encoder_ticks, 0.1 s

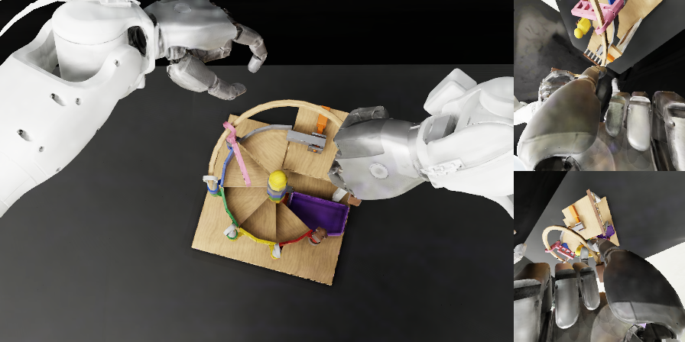R joints 145 -32 -58 103 -125 -33 29, 432 -94 315, 43 5 -90, 11 -99 -1, 5, tips -43 -87 190, -41 -99 191, -26 -77 96, -8 -80 90, 10 -86 79. L joints 101 -36 -10 67 -78 20 25, 540 53 297, -26 -49 -83, 90 -44 -1, 23, tips -46 79 193, -44 110 193, -25 79 99, -6 81 93, 14 87 84. Camera 260 33 1030, 20 0 -98, 2 -100 0
3698,1680,1393,3215,621,1676,2374,5,-43,-87,190,-41,-99,191,-26,-77,96,-8,-80,90,10,-86,79,3195,1638,1935,2806,1166,2277,2335,23,-46,79,193,-44,110,193,-25,79,99,-6,81,93,14,87,84

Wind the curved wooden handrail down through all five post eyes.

3698,1680,1393,3215,621,1676,2374,0,-43,-87,190,-41,-98,190,-26,-77,96,-8,-80,90,10,-86,79,3261,1745,1824,2782,1248,2234,2394,25,-46,79,193,-44,109,193,-25,79,99,-6,81,93,14,87,84
